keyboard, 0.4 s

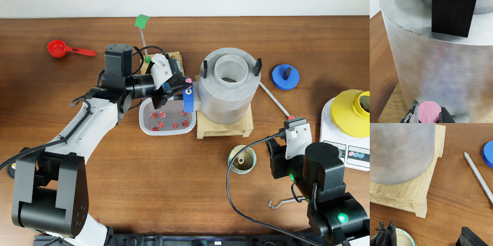R 213 708 217, -22 58 79, 96 0 27, 34. L -5 698 366, 89 36 28, 31 -2 -95, 14. Camera 898, -1 94 35, 100 1 0

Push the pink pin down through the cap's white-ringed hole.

L> d1 f5 x14
